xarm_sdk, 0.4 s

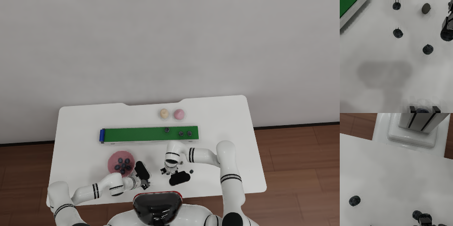R 255 -39 75, -6 7 -100, -24 97 8, 1. L 226 88 22, 15 -28 -95, -88 -47 0, 31. Camera 65 -43 1296, 40 -2 -92, -8 -100 -1
right.set_servo_cartesian([255.3, -39.2, 74.9, 175.3, -2.1, -165.8])
right.set_gripper_position(11)
left.set_servo_cartesian([226.2, 88.2, 22.4, 179.9, -18.8, -61.8])
left.set_gripper_position(439)

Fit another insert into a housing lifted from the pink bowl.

right.set_servo_cartesian([261.5, -6.8, 84.1, 172.3, -1.3, -157.0])
right.set_gripper_position(0)
left.set_servo_cartesian([223.3, 96.2, 21.5, 180.2, -40.6, -61.9])
left.set_gripper_position(417)
